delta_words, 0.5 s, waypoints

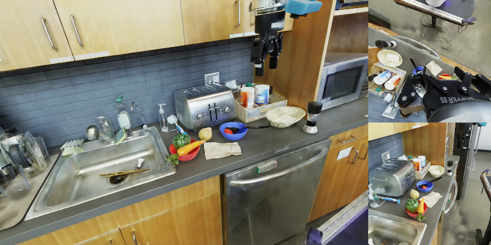R 241 125 565, 3 100 3, -72 4 -69, 87. Camera 493, -5 42 90, 99 12 0

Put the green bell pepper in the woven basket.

R left 165 down 81 away 123 tipaway 12 cw 3 tipleft 3
